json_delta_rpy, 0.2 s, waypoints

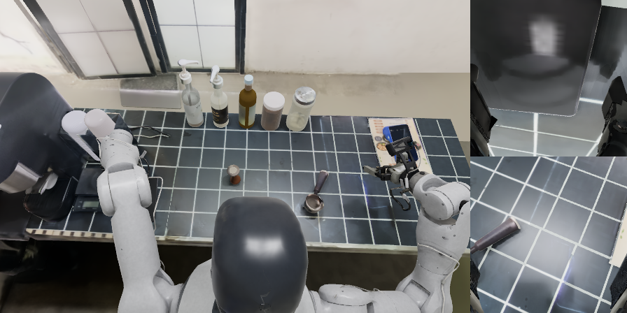R 456 -436 243, 75 33 -57, 40 -91 1, 121. L 428 440 21, -13 -1 -99, 99 10 -13, 100. Camera 16 22 1070, 46 3 -89, 5 -100 -1

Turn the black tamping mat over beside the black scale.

{"left": {"position": {"x": -2.3, "y": 1.2, "z": -9.7}, "rotation": {"roll": 0.2, "pitch": 0.3, "yaw": 0.1}}}
